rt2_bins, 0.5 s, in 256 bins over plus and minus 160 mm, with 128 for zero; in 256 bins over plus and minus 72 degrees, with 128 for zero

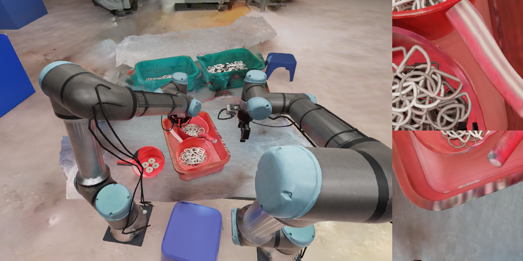R 399 -147 352, 1 0 -100, 100 9 1, 88. L 520 186 252, -1 7 -100, -26 96 7, 8. Camera -264 -16 1024, 70 9 -71, 13 -99 0

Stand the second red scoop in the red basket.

0 128 128 128 128 128 128 0 128 128 128 128 128 128 247
